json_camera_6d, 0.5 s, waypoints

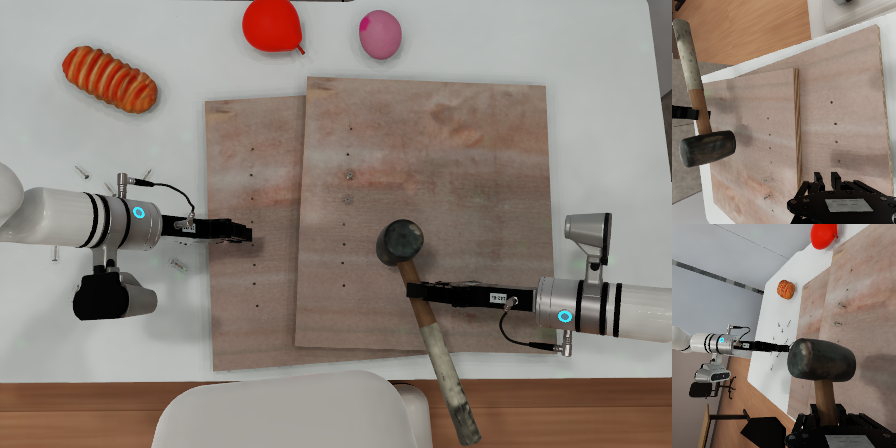R 103 80 765, -90 -4 43, 43 2 90, 24. L -126 15 820, 63 9 77, -77 11 63, 15. Camera 881, 3 -22 -98
{"right": {"position": [0.103, 0.080, 0.765], "rotation": [0.040, -0.999, -0.001, 0.434, 0.017, 0.901], "gripper": 0.024}, "left": {"position": [-0.126, 0.015, 0.820], "rotation": [0.029, 0.990, -0.136, -0.773, 0.109, 0.625], "gripper": 0.015}}

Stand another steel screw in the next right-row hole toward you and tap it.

{"right": {"position": [0.073, 0.045, 0.774], "rotation": [0.050, -0.999, -0.001, 0.441, 0.021, 0.898], "gripper": 0.000}, "left": {"position": [-0.191, 0.037, 0.825], "rotation": [-0.789, 0.542, 0.290, -0.372, -0.796, 0.477], "gripper": 0.010}}
